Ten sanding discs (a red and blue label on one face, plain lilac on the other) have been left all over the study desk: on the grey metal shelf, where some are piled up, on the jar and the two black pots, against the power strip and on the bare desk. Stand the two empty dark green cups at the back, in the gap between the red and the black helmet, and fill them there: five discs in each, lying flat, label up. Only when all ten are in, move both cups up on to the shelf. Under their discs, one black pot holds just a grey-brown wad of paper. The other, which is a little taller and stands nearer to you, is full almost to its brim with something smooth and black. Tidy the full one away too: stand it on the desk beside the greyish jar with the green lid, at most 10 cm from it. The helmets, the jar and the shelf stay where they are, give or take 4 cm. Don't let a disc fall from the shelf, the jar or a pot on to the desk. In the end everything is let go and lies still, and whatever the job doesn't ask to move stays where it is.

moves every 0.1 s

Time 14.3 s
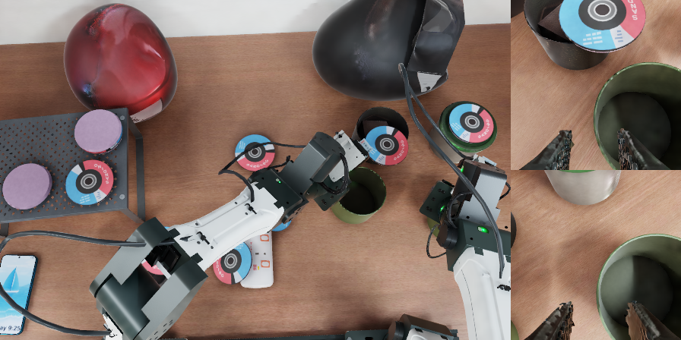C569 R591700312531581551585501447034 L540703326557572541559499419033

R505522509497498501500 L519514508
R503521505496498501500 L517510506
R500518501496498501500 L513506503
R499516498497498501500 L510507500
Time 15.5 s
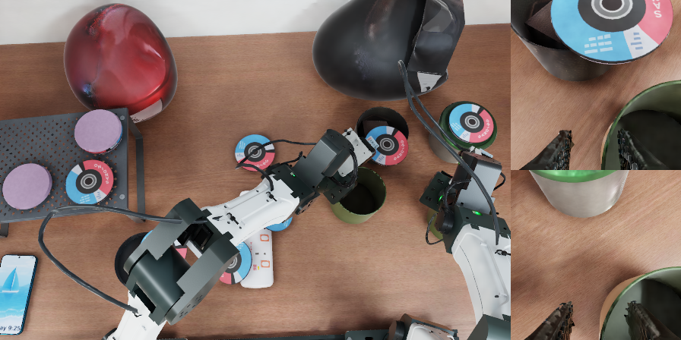C569 R594707318531580551585500447034 L545711331557572541559499419033

R495514490496498502500 L505500496
R495514490496498502500 L505500496
R495513490496498502500 L505500496
R496510492497499502500 L505500496
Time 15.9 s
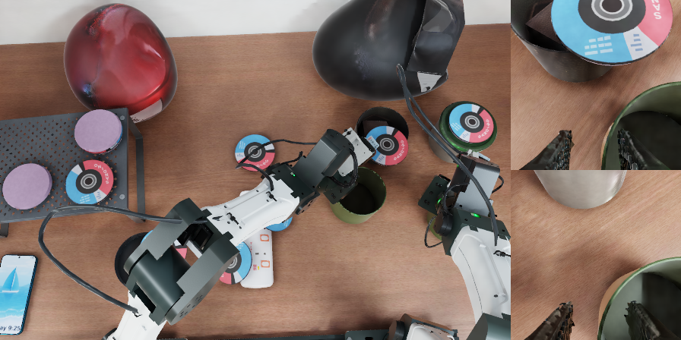C569 R594709317530581550585500448034 L545711331557571541559499419033

R497506495 L504500496
R498504497 L503501496
R499502498 L501501498
hold
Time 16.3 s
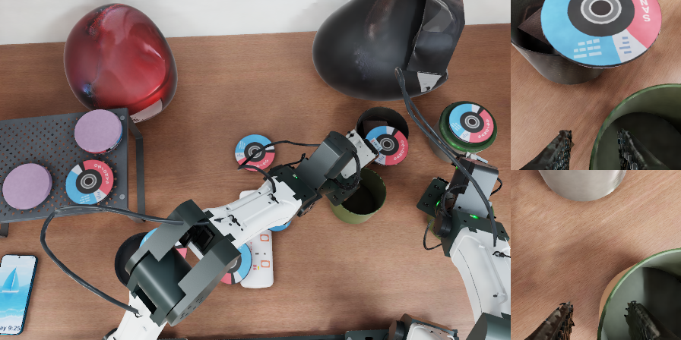C569 R593710316529582549585501448034 L546711330557571541558499419033

hold
hold
R500501499500500500467 L499501500500499500468
R500500500500500500467 L499501500500499500468
R500500500500500500490 L499502499500500500491
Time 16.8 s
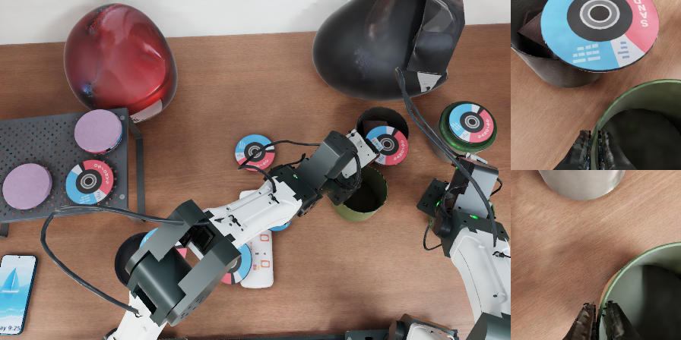C569 R593710316529582549585500448006 L547711330558570541558499419007

R500500500500500500495 L497503499500499501493
L497503499499499501494
R500500500500500500496 L498503499499500501494
R500491500 L497494497
R500481500 L496485496
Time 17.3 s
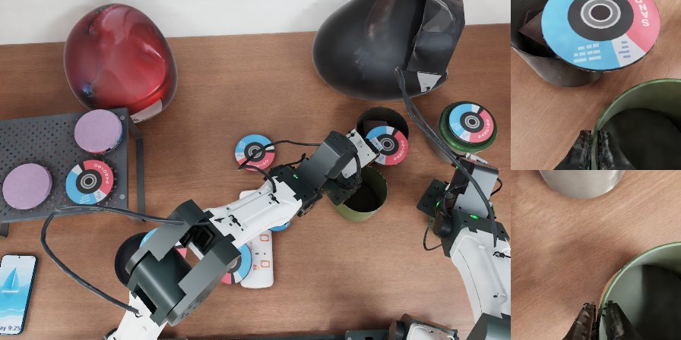C569 R593710315529583547586500448006 L546711330558571541558499419007

R495474502501498500496 L491479497500499501494
R493467508504496499496 L489472500501498500494
R481454515507490498496 L477464505502494498494
R469444517508484497496 L465457509503491497494
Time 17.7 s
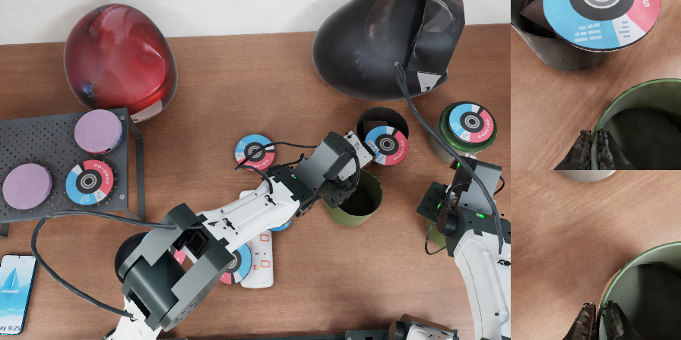C569 R590707311526586543587499450006 L543710328554574539559499419007

R455436518508477498496 L449450515503486496494
R448433518508474498496 L437447522504482496494
R442433519509471499496 L431452528504478496494
R439436519509470499496 L431458530503476497494
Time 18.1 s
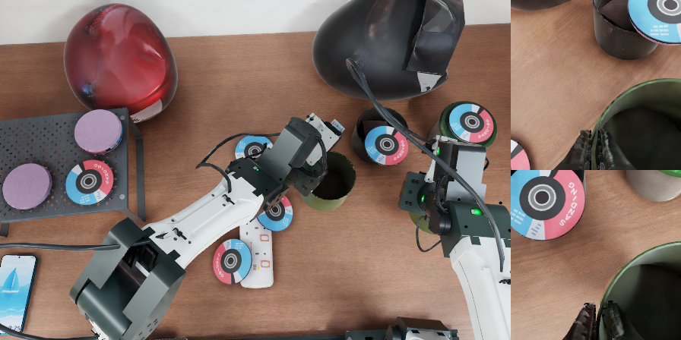C569 R571689314511586550598500479006 L524698334547573550573500432007

R435443521508468500496 L432468536502472497494
R432450523507466500496 L433474540502469497494
R429465529505464500496 L435480545503466498494
R427476531504463501496 L437481549503464498494
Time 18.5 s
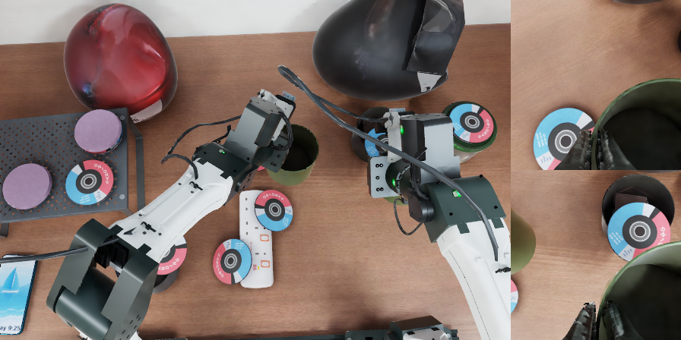C569 R550677321492584553599500514006 L503696345528574560590500457007

R428488536504463501496 L439481554505462497494
R429493541505464501496 L439488558505461497494
R433500546505469501496 L436499555503461498494
R437504549505473502496 L435504553502461499494
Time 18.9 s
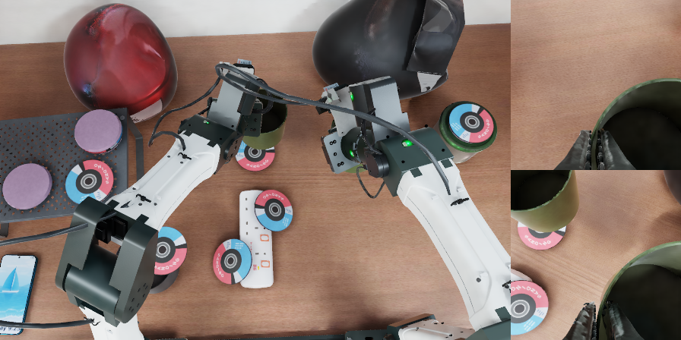C569 R530681335475585547589501546006 L486696362504574568600501493007

R444507554505480502496 L435504552503462499494
R449509558505486502496 L436503552505462498494
R456511561505493502496 L440506548506465498494
R461513563505498502496 L444508543506467499494
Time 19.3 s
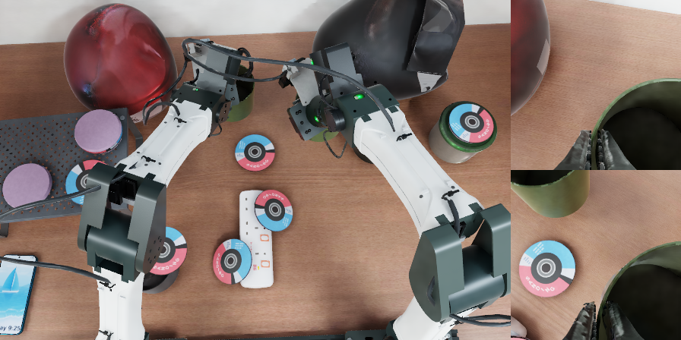C569 R516689354469584544583501556006 L468702377480574565596501529007

R466515565505503502496 L458510530505475499494
R468516566505507502496 L470508520505483499494
R472518563504509501496 L482500511504490500494
R475519560504510501496 L488492509504493500494
